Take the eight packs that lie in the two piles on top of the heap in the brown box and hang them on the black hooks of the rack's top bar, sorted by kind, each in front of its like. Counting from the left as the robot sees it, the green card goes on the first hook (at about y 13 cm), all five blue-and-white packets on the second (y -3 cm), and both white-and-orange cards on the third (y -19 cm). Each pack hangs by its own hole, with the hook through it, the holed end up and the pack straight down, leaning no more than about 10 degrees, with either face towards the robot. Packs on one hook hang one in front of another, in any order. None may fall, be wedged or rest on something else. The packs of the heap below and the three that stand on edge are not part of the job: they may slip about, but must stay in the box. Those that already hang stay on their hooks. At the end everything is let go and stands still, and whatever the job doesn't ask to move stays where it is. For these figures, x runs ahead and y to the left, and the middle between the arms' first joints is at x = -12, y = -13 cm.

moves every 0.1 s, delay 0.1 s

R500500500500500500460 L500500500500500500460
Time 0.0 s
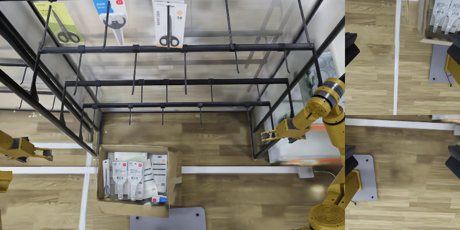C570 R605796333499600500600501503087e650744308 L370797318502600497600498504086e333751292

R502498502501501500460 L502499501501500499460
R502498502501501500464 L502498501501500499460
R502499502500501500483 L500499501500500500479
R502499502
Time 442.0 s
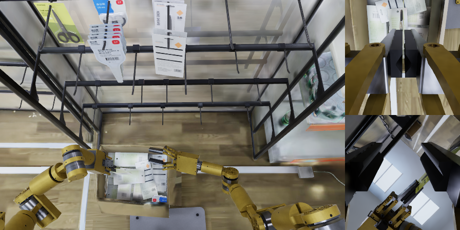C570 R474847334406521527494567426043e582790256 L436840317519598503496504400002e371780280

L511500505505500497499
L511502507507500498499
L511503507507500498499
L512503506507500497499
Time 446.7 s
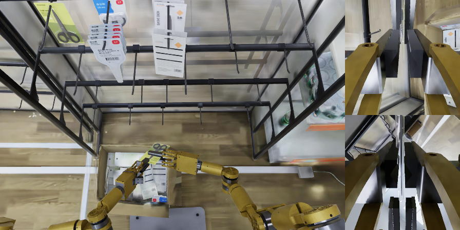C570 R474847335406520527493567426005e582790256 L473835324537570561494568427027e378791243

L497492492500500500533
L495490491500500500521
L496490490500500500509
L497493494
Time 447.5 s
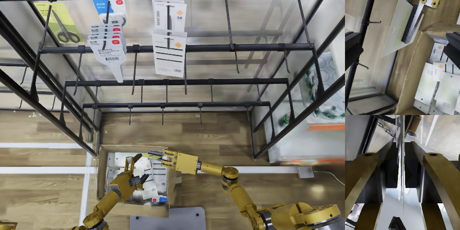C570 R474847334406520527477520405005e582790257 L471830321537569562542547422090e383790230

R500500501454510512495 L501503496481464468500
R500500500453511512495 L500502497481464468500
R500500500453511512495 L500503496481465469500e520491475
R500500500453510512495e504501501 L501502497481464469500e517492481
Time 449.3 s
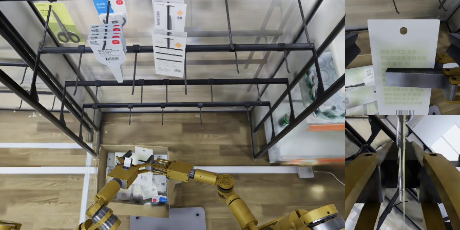C570 R464831322406520527467429438005e584790240 L470821330533571563594480474090e400789227

R493486486
R496492492e507501494
R499498497e507501499
hold
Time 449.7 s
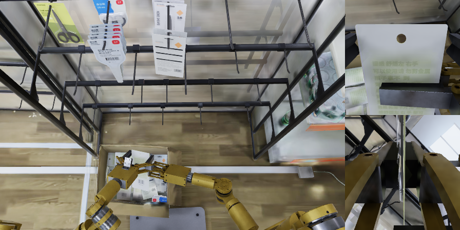C570 R462827318406520526467429438005e585790236 L470821330533571563594480474090e400789227

hold
hold
L500500500500500500479
L500500500500500500479
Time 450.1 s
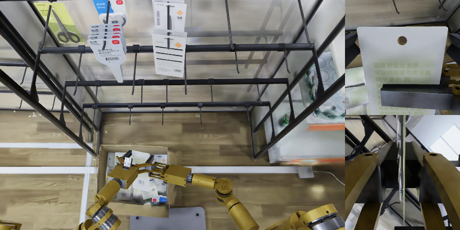C570 R463828318406521526467429438005e586790237 L470821330533571563594480474084e400789227

L500500500500500500485
L500500500500500500488
L500500500500500500488
L500500500500500500488
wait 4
R500500500501501500540
R500500500501500500540
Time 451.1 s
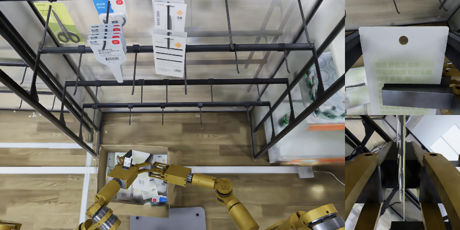C570 R463827318406520527467430437012e586790237 L470821330532571563594480474082e400789227

R500499500500500500532
R500500501500500500513
hold
hold
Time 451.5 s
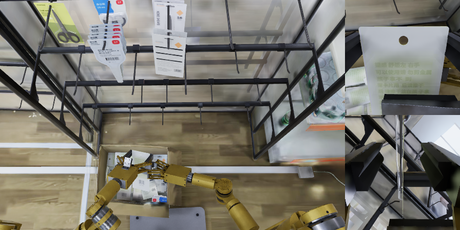C570 R463827318406520527467429437043e586790236 L470821330532571563594480474082e399789228

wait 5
L496499503
L491497507
L489496510e483506524
L489495511e479506529
L487494513
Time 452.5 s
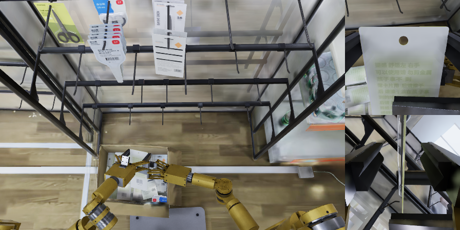C570 R463827318406520527467429437043e586790237 L465821333532571562594480474082e395790234

L488495511
L489496510e487502518
L489496510e485502520
L480483518505500501490
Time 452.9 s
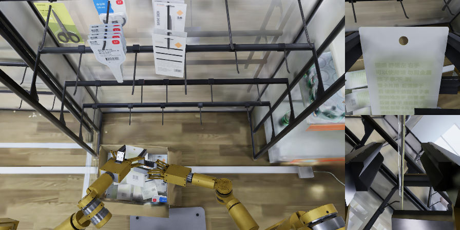C570 R463827318406520527467429437043e586790237 L461818338532570563594480474082e389791240

L472472524509500500490
L477465519514499500490
L484461511518499501490
L490463503518500501490
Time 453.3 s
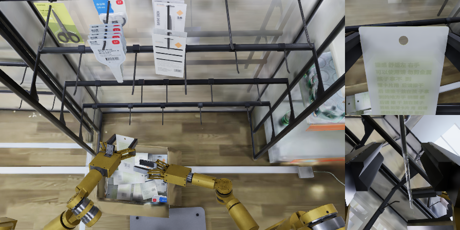C570 R463827318406520527467429437043e586790237 L454804345532557576595485471082e381791240

L489464503518500501490
L490464503518499502490
L490464504517499502490e484497479
L496460504517498501490
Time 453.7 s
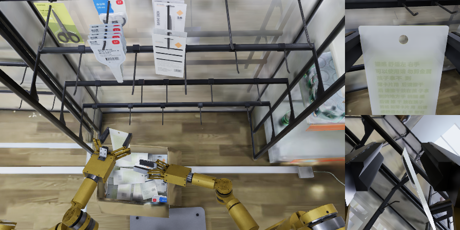C570 R463827318406520527467429437043e586790237 L450786348532533589595493469082e374791232

L498458504518497501490
L508455503517496501490
L514453503516494501490
L523449503514492498490
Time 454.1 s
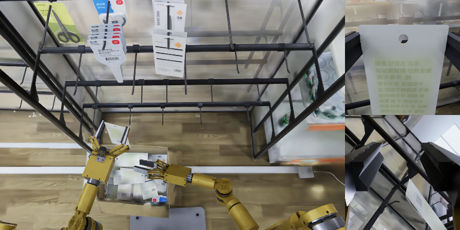C570 R463827318406520527467429437043e586790237 L451767350524510597597501476082e378790230

L528450503513491498490e550500515
L530448502513492498490
L530447502513492498490
L528447503511492498490
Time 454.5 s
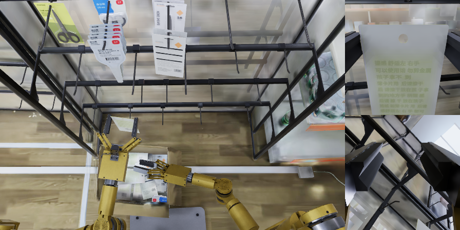C570 R463827318406520527467429437043e586790237 L462746350511491599599501489082e397789237

L527446504510492498490e548485542
L520444508502493498490e550478548
L516438510497495499490
L509436511490497497490
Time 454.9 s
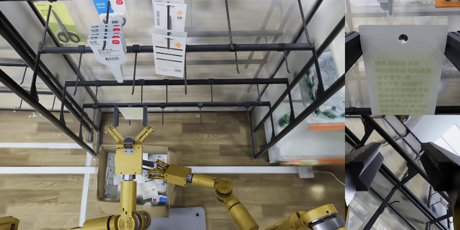C570 R463827318406520527467429437043e586790237 L469728354499490600600500501082e417776259

L506428512489499499490
L495421511490499500490e524357617
L484416509490498501490e513354584
L468420504494497501490e501389550
